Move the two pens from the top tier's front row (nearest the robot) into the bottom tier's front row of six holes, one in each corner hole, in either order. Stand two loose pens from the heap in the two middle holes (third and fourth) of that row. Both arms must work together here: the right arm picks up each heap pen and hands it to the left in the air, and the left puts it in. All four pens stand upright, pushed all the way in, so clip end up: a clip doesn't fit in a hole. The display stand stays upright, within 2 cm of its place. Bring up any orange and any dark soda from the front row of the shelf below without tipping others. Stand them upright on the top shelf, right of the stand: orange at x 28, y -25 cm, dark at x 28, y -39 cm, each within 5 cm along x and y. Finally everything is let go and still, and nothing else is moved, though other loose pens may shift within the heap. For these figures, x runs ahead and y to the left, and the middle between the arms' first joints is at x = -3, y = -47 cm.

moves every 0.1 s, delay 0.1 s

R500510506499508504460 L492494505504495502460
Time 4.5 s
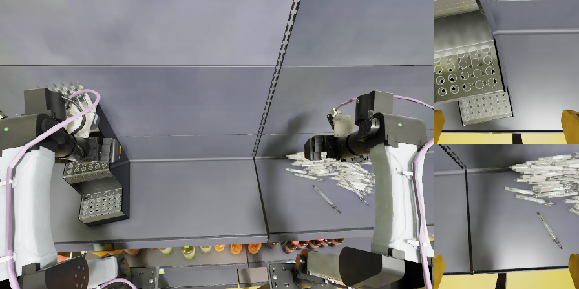C551 R583626346499589545600502500093 L420624341498588548600499504093

R500519512498515508460 L483489510509490504460
R500532521497527513460 L472480518516483507460
R500539529498535516465 L463473525522478509460
R500543535499541517475 L455465527527473510469
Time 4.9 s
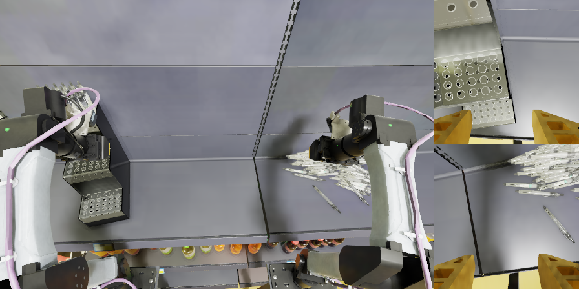C551 R583633348497591541598510485037 L417623344493585552599502511036

R502543538499545517491 L451460529531471511488
R503541540501548517500 L452458528532472510500
R503541540501549516500 L453457527533473509500
R503542539501550515500 L459460523530477507500
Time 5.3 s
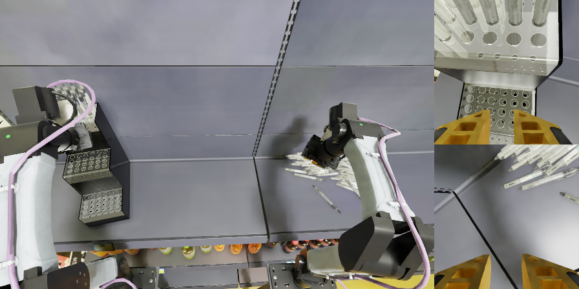C551 R582649357498594535581522446020 L405617352471571564594506535015

R503541539501550515500 L466462518527480506500
R503542538501550514500 L477467511520486504500
R503543537501551514500 L485472505515491503500
R502544536501551513500 L489477501511494503500
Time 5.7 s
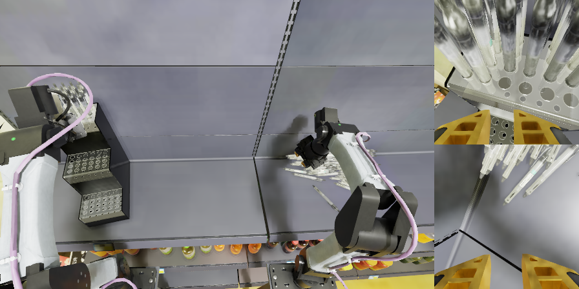C551 R582664367500595532544529415020 L397612357458558570587503549015

R502545536501551513500 L491481500509495502500
R502548530501544510500 L492483499508496502500
R503550524502537508500 L493484499508496502500
R502544515502525504500 L495485498507497502500
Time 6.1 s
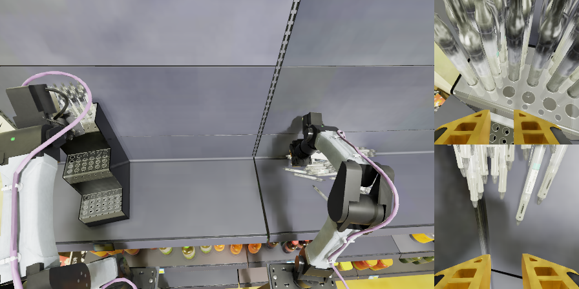C551 R582680376501596529500529404020 L396610358456555571586501552015

R502537510502515501500 L497489498505498502500
R501521508502508500500 L498495499
R501510506502505499500
R501504504501503498500 L500504501
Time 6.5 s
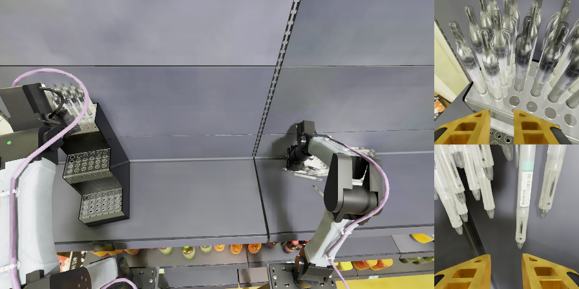C551 R582690378502596529484529406020 L394606357453549573584500554015

R500505501 L500504501
R500505499 L501503501
R499506498 L501503501
R500506497 L501502501
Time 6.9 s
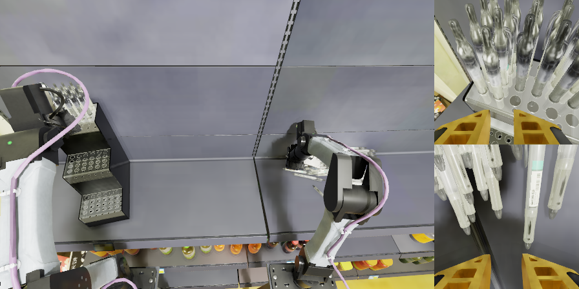C551 R582690380503595531483531407020 L394607357453549573584500554015

R500505497 L501502501
R501503498 L501502501
L501502501
L501502501
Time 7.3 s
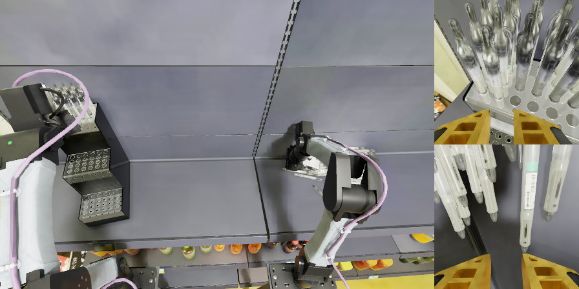C551 R582691379505595530482530406020 L394607357453550573584500554015

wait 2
R500507498498500500500 L494505505499497499500
R501513495496500500500 L488508510499494499500
R501512496496500500500 L489507510499494499500
R500513495496500500500 L490504509500495500500
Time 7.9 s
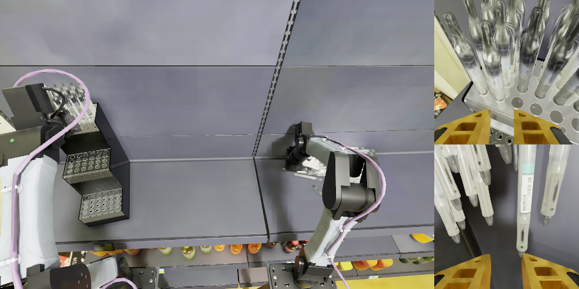C551 R583693379505596528482528406020 L393609359452552571583501556015

R500513495496500500500 L492498507502496501500
R500513495496500500500 L493495506503496501500
R500513495496499501500 L493497508503497501500
R500511496497499501500 L494498508502497501500
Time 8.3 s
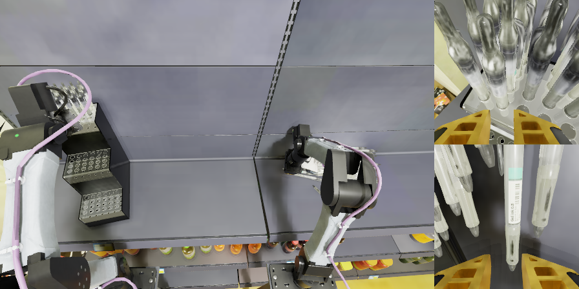C551 R583697377505597524482524405020 L391611360449552568580501559015

R500509496497499501500 L494498508502498501500
R500506497 L496497506
R500504498 L495498506502498500500
R500503498 L495498507502497500500
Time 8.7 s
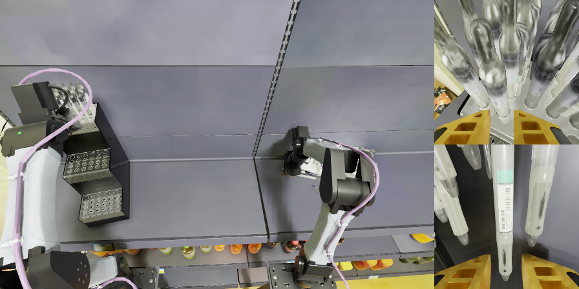C551 R583699377505598522482522404020 L390612362448552567579501561015

R500503498 L495498507502498500500
R500503498 L496497506
R500503498 L497495504
R500503498 L498494503
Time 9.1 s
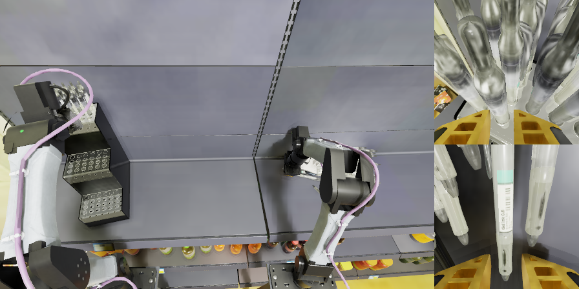C551 R583699377505598522482522404020 L389613363447553566578501562015

R500503498 L498494503
R500503498 L498495502
R500503498 L498495502
R500503498 L498495502
R500503498 L499496502
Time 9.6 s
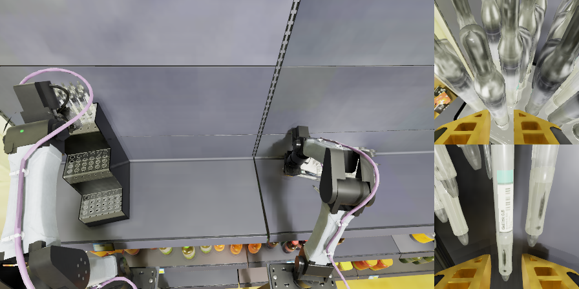C551 R583699377505598522482522404020 L389613363447552567578501562015

R500503498 L499496501
R500503498 L499495500
R500503498 L499495500
R500503498 L499495500
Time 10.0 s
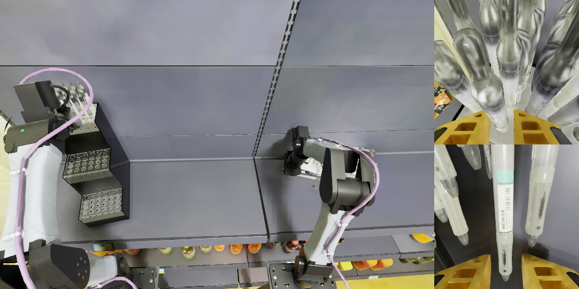C551 R583699377505598522482522404020 L388613364447552567578501562015

R500503498 L499497500
R500503498
R500503498
R500503498
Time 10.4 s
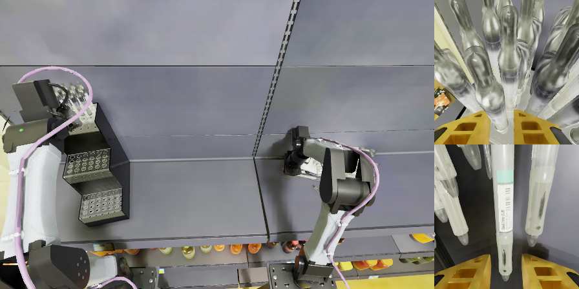C551 R583699377505598522482522404020 L388611364446551567578500562015

R500503498499500500480 L500500499500499500486
R500503498499500500480 L500500499500500500486
R500503498499499500492 L500500499500500500492
R500502498499499501492 L501500500500500500492
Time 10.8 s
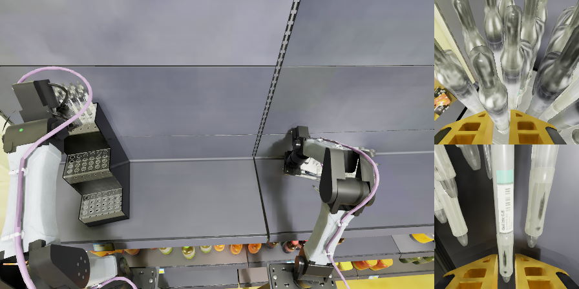C551 R583700377505598521482522404009 L388612364446551567578500563010

R500502498499500501492 L501500500500500500492
R500502498
R500502498
R500502498
R500502498
R500502498
R500502498
R499502499
R499502499
R498502499
R496493500 L500491498501500501492
R493485501 L501481497503500502492
R487470503 L501471495505500502492
R480456504501500500492 L503469494505500502492
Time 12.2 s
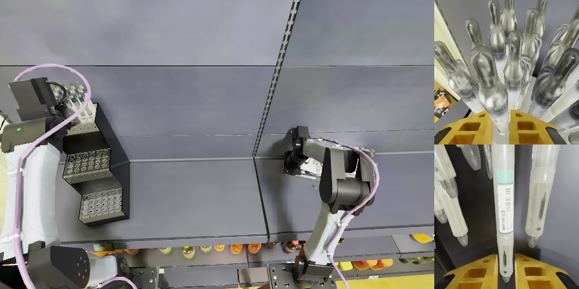C551 R582699377505598521482521404009 L388608364445548568578499563010

R466444498507491502492 L503466491505500502492
R458437491513483504492 L504464489505501502492
R453436480521473506492 L505475468503501502492
R451441473526464507492 L508491448
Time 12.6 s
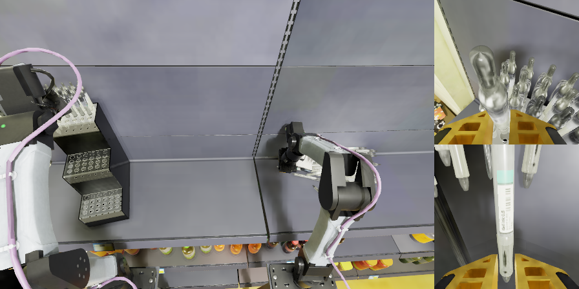C551 R573691374499597523492523403009 L388594362443539572577495563010

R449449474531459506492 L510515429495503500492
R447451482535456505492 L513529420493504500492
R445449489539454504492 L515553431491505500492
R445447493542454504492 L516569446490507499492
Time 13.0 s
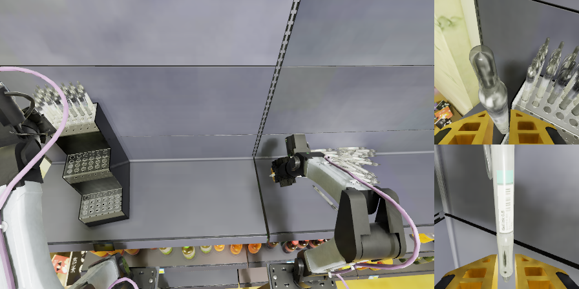C551 R559683359481591537524540412005 L389593339438535570574496567010

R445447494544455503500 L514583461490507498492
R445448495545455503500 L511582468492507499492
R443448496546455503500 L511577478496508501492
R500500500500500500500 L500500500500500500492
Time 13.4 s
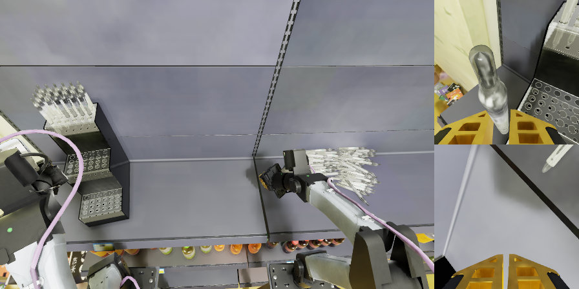C551 R545677351458577548553563444000 L391618322438544565572500569010

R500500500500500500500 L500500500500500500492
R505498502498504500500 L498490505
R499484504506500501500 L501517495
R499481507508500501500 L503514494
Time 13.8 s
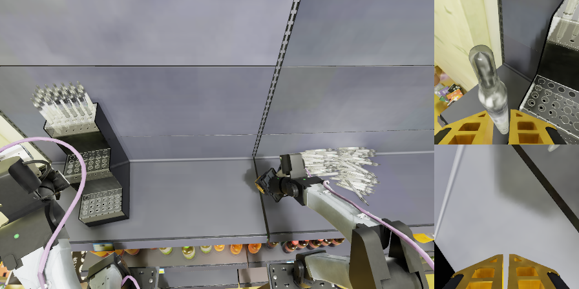C551 R543681349456579543557562446000 L391619322438542566573501569010

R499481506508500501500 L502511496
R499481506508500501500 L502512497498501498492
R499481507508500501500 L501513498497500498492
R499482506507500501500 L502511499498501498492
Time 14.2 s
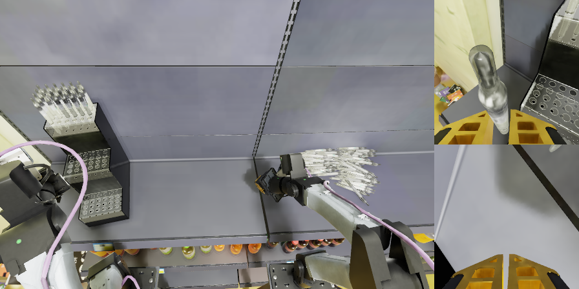C551 R543680349455578544557563447000 L391619320437541565572500569010

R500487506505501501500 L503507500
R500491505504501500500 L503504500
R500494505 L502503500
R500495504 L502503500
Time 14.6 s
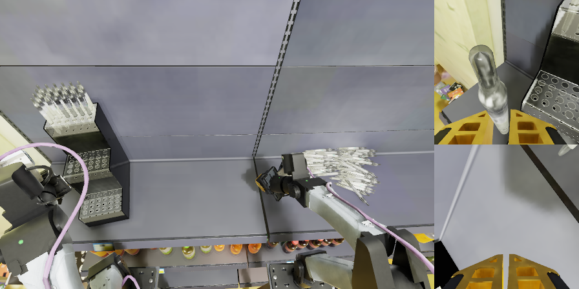C551 R543677349455576547556565449000 L391620320437542565572501570010

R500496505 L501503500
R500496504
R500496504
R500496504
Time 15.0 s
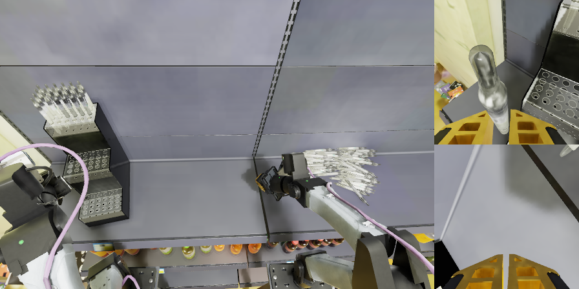C551 R543677350455576547556565449000 L391621319437543565572500570010

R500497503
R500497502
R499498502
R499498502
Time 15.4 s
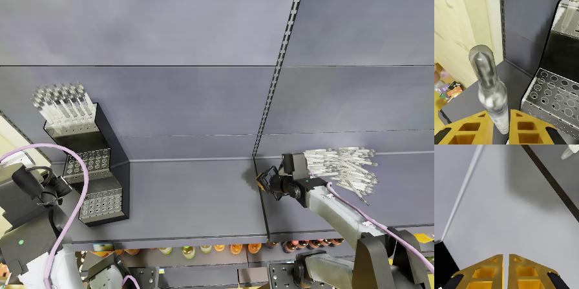C551 R543677350455575548556566449000 L391621320438543565572500569010

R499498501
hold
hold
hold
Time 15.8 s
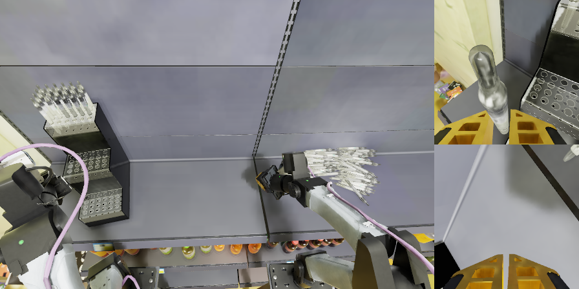C551 R543676351455575549556566450000 L391621320438543565572500569010

hold
R505500505493507500520 L506530496499505500492
R512500511486514499520 L513561491498509501492
R521503518476525497514 L512581493498511501492
R529513517465533495500 L509571501502512504492
R536521513459539492500 L502551510505511506492
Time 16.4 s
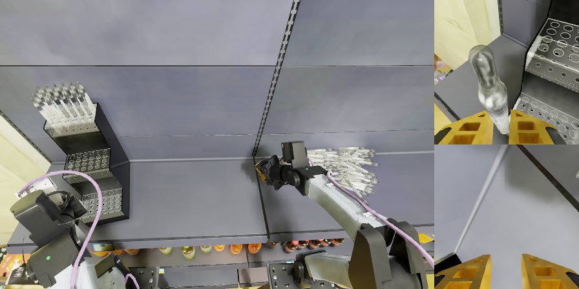C551 R544670359461578550548563439019 L395646315443551565575501566010

R540524508456543490500 L500543513505510507492
R543533502458543488500 L499525512507507508492
R544541497460542486500 L498513511507505508492
R536552486467531489500 L496497510507503507492
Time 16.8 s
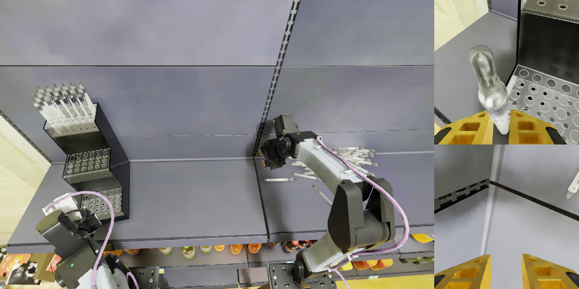C551 R550671372482592536523540411019 L396666315448552568580502560010

R527555479475520491500 L496489508507502506492
R520543474481512494500 L496485507506502506492
R516532475485507496500 L497484507506502505492
R514527476487505496500 L497484508506502505492
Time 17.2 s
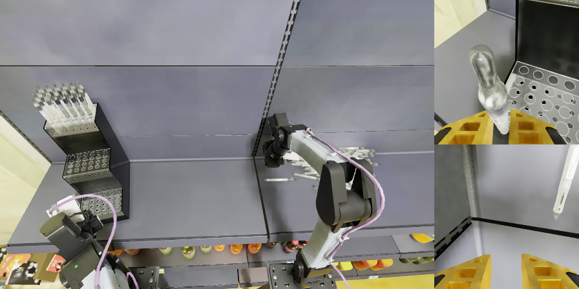C551 R555679374493597525508526404019 L396669315448551569580503559010

R513526477487504497500 L497484508506501505492
R513526476487503497500 L497484507506501505492
R512524477487503497500 L497485507506501505492
R510522480488502497500 L496486506505501504492
